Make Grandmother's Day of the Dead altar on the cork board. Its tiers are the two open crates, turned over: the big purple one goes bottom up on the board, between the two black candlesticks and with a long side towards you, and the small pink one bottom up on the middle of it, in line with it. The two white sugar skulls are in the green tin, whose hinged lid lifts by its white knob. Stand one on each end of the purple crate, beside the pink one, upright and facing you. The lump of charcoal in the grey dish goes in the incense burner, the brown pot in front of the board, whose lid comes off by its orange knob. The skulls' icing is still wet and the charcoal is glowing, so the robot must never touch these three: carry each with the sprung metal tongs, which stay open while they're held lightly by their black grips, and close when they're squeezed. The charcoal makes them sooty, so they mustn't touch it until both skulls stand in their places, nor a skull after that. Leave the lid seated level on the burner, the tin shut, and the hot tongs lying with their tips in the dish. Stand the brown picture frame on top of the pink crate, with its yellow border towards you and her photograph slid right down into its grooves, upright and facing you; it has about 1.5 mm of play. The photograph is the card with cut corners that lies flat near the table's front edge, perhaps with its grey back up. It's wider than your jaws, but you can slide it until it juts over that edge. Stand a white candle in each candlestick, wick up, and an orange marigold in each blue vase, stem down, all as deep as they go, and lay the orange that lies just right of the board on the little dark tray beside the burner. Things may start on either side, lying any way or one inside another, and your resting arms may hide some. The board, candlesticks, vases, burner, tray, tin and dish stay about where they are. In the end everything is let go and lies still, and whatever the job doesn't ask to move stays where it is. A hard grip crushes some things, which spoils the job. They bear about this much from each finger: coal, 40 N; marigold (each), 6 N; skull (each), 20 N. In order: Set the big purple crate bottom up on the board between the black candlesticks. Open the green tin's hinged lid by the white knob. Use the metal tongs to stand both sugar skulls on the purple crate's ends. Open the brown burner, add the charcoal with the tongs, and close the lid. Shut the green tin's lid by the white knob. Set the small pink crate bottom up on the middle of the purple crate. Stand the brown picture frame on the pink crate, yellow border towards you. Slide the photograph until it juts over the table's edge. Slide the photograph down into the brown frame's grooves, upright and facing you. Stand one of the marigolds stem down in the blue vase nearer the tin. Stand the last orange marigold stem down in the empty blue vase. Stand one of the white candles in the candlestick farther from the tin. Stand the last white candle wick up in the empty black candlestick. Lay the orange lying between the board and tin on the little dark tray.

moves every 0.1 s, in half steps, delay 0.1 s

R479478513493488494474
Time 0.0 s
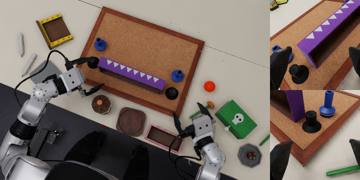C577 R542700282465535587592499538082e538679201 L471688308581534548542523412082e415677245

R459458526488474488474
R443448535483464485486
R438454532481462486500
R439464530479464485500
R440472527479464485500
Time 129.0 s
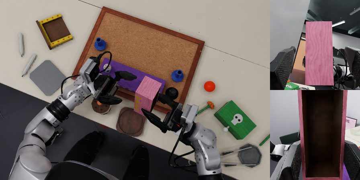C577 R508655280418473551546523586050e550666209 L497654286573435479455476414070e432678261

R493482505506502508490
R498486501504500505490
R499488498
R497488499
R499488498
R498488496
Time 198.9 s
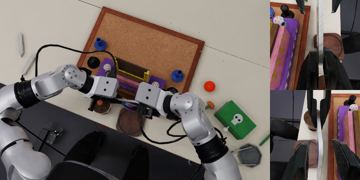C577 R499674282425564516526506596032e550646233 L490682283573564475473494404006e419651273

R499504498
R498504496
R498504496
R498504496
hold
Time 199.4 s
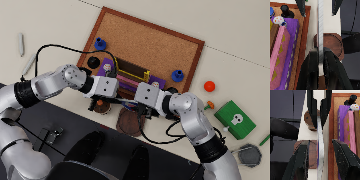C577 R498674282425564516526506596032e550647233 L490682283573564476473494404006e419651273

R500502500500500500467
R500500500500500500467
R500500500500500500482
R500500500501500502495
R500500500501500502495
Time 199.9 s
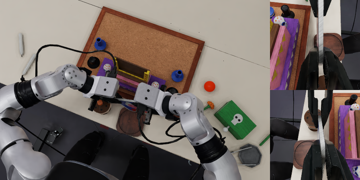C577 R498674281425564516526506597006e550647233 L490682283573564476474494404006e419651273

R500500500500500500495
hold
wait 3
L500500500500500500540
L500500500500500500540
L498502501501500502540
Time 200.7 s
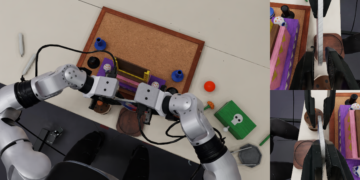C577 R498675281425564516526506596006e550647233 L490682283573564476473494404025e419651273

L498502501501500502540
L498502501501500502533
L500502500498500501518
L500502500498500501505
hold
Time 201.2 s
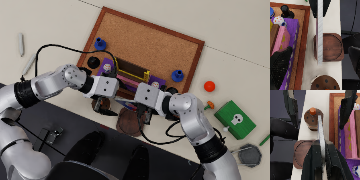C577 R498675281425564516526506596006e550647233 L490682283573564476473494404080e418650272

hold
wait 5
R501468508506504515495 L475478508
R500438515512506528495 L449454519501498497500
R501416523514508533495 L450448521502494488500
R500414526510508530495 L466458512498494479500
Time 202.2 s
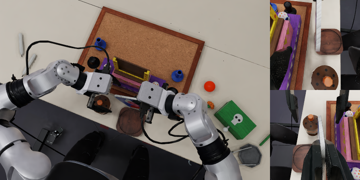C577 R498667284419555522528503596006e551646232 L483677286573565478475495403081e415647270

R501426523508506525495 L481474506496494480500
R502426525507504523495 L485476511499492477500
R501424528507504523495 L486480512500490474500
R502424530507506523495 L488482512500488474500
R504428535508506525495 L489480515501486471500
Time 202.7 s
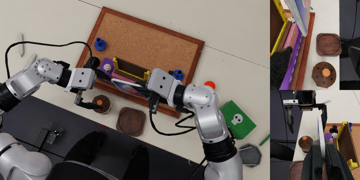C577 R499652289413541528531501595006e550644234 L480674287582553480479496402081e409646265

R507430543506506526495 L490480517500484470500
R506436541507504523495 L491482519499486472500
R510452554508506525495 L485478526501484467500
R510468565511508526495 L478476531501482465500
R512480556508508520495 L480480526499486472500
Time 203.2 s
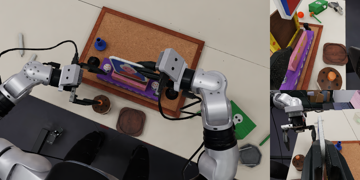C577 R499639299409523533534501594006e546641240 L477671291593535489489499401081e406649260

R512488530505504511495 L478474531500486470500
R506494508 L474476532500486470500
R498496501 L474482530497486473500
R497496499 L476482525500488478500
R495498498 L478486520498490484500
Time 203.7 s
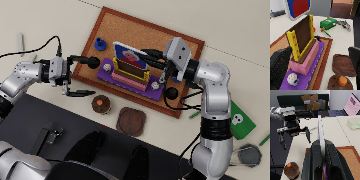C577 R501637305408516537537501593006e543642243 L473666298599513500500501400081e405653257

R495498498 L479490517498492486500
R497498499 L483490516497492488500
R497498499 L484492513497492488500
L484494513498494490500
L484494513498494490500
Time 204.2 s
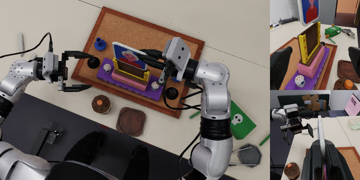C577 R501637304408516536537501593006e543642243 L470664301600504504504500400081e405655257

L486496512499494492500
L490492506500496494500
L493496503
L496496500
L496498500
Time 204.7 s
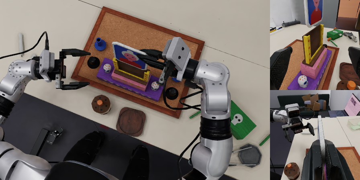C577 R501637304408516536537501593006e543642243 L469664303600501506506499400081e406657257

L496498500
L496498500
hold
hold
hold
hold
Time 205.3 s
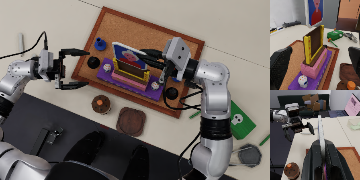C577 R501637304408516536537501593006e543642243 L468663303600500507507499400081e406657257

hold
R499506498502502499495
R497512499
R497514497501502497495
R500514500
R501518497
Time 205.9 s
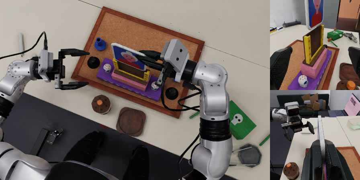C577 R500639304408517536537500593006e543643243 L468663303600500507507499400081e406657256

R504520498
R502518499
R503510501
R503508501
R503508501
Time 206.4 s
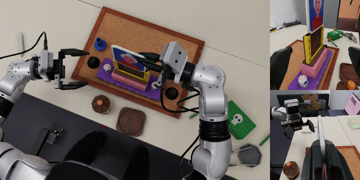C577 R500641304408516536537500593006e544644242 L468663303600500507507499400081e406657256

R503508501
R503508501
R503508501
R503506501
hold
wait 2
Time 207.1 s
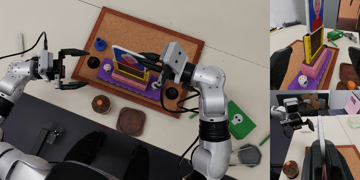C577 R500641304409517537537500593006e544645242 L468663303600500507507499400081e406657256

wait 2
R503500501
R503502501
R503504503
R504504505
R505504507
R503502507
R500504504
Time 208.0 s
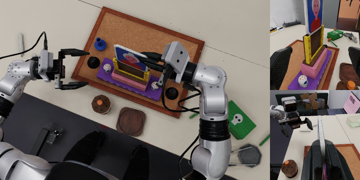C577 R502642305409517537538501592006e543645242 L468663303600500507507499400081e406657256

R499508503
R497512499
R497516499
R496510500
R498506501
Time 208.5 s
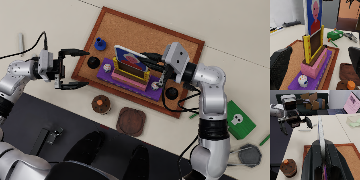C577 R502644305409516537537500593006e543646242 L468663303600500507507499400081e406657256

R498504501
hold
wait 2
R499512498
R499522498
R497532497
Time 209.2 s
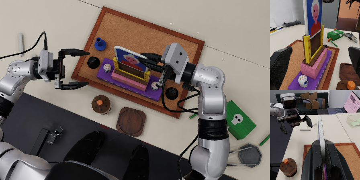C577 R502646305409517537538501593006e543647242 L468663303600500507507499400081e406657256

R497532497
R497536497
R497538499
R496536500
R498532501
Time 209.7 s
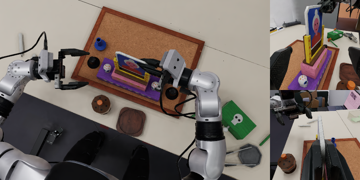C577 R501655305409517537538501593006e543652241 L468663303600500507507499400081e406657256

R500526500
R500514500
R499512498
R497514499
R497516499
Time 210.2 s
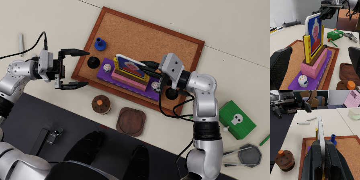C577 R502659305409517538538500592006e542654240 L468663303600500507507499400081e406657256

R498514501
R500516500
R500512500
R499506498
R499504498
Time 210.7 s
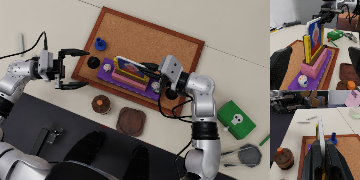C577 R502662305409517537538500593006e542656240 L468663303600500507507499400081e406657256

R497504499
R499504498
R499504498
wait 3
R500502500499500498527
R500502500499500498527
R498500501500500500519
R498494501
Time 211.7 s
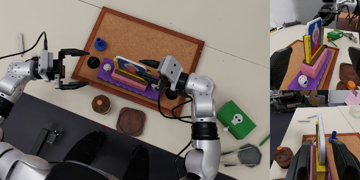C577 R502663305409518537538500593030e542656240 L468663303600500507507499400081e406657256

R498494501
R500494500
R501496502
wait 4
R528492488
R554486480
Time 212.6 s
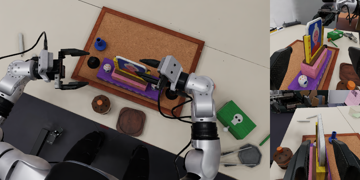C577 R503663305409518537538500593031e543656240 L468663303600500507507499400081e406657256

R546488481
R541484494502508504500
R545476503502516504500
R553464517504524505500
R548460528504530505500
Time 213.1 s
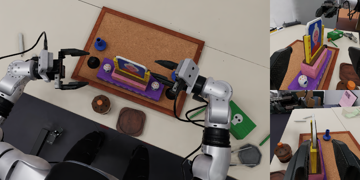C577 R513658303411516543544498590031e546653237 L468663303600500507507499400081e406657256

R544450542505536507500
R544444549505542507500
R542442548505544507500
R547446545505546507500
R549446540503546507500
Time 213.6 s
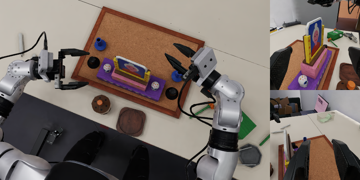C577 R523647313428511568568497573031e547650236 L468663303600500507507499400081e406657256

R550448538503544507500
R554450532501544508500
R557454528501546508500
R559460523499546509500
R560462518498546510500
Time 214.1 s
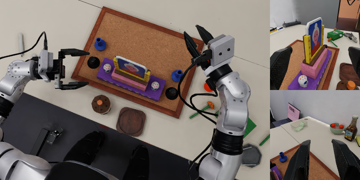C577 R536635321458505591591501542031e548646237 L468663303600500507507499400081e406657256

R562466513498544510500
R562470509496544510500
R562478504495544509500
R561482501493544509500
R558490498493544509500
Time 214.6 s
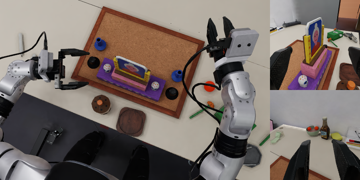C577 R549629323488506599599508512031e548644237 L468663303600500507507499400081e406657256

R556494494492544512500
R554500490490544513500
R553504487489542511500
R551512483488542512500
R550520479486542512500
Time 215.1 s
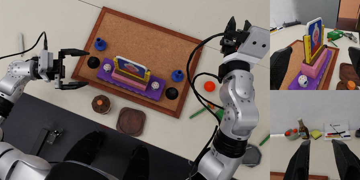C577 R561629321520513597596517478031e546643239 L468663303600500507507499400081e406657256

R545526477485542515500
R543530473485540515500
R535538470483540516500
R531544465480538515500
R526554463478536516500
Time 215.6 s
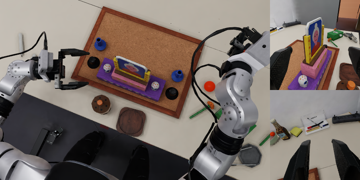C577 R571635316547527584581524447031e544644242 L468663303600500507507499400081e406657256

R522558460476536516500
R515562459475534519500
R509568455474532520500
R504576453472528520500
R498576453472524520500
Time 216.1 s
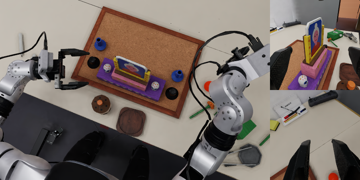C577 R574650306560552561558523422031e541649244 L468663303600500507507499400081e406657256

R496548469481516512500
R492548471481512512500
R490558465476512514500
R488554470479510513500e483522507
R486554471478508514500e446522531
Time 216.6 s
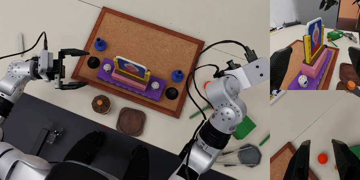C577 R572662299558567546547519414031e538653245 L468663303600500507507499400081e406657256

R487564464474508515500
R496558460474508511500
R507558449472510510500
R493558457470504510500
R486554467473502509500
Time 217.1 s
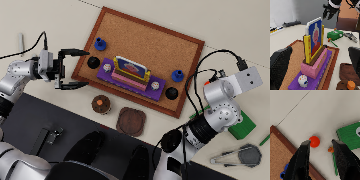C577 R568676293547582532541512410031e528656250 L468663303600500507507499400081e406657256

R486552467472498510500
R480558467469494513500
R482548473472494510500
R483540479475492508500
R482534484476490506500
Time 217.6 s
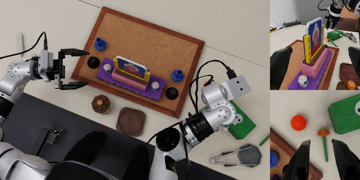C577 R563689286535593516541500409031e525657251 L468663303600500507507499400081e406657256

R482532484476490506500
R490520487481492501500
R492514490485490500500
R494510492485490500500e496486506
R496508491487492499500e497482508
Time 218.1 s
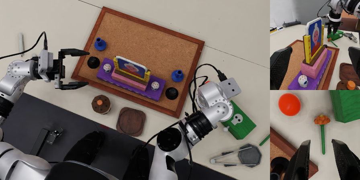C577 R558696284525597505546493412031e525656251 L468663303600500507507499400081e406657256

R500508489486494497500
R500512489487492499500
R500508494488492498500
R501504493490494498500
R502500495491494495500
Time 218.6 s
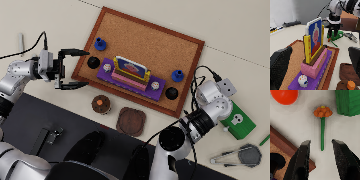C577 R556700282520598499550489414031e526654252 L468663303600500507507499400081e406657256

R507496497493496494500
R510494498494496492500e498488505
R512492497496498491500e495490504
R513492495496498491500
R512494497497498493500
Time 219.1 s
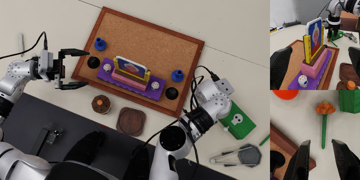C577 R555700282519598497551488415031e525653252 L468663303600500507507499400081e406657256

R511492500499498492500
R509494501499498492500
R506494500
R504498498
hold
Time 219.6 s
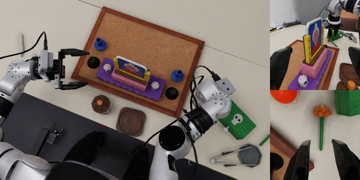C577 R556699282522598497551486415031e525653252 L468663303600500507507499400081e406657256

hold
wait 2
R505518496498500501491
R508532494497500499491
R508538494497500499494
R506526498
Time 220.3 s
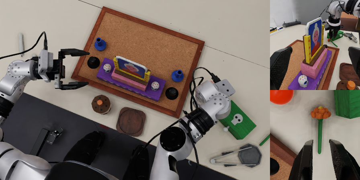C577 R557703281523597496551485415023e526655251 L468663303600500507507499400081e406657256

R506520498
R506520498
R505522496
R506520498
R506518498
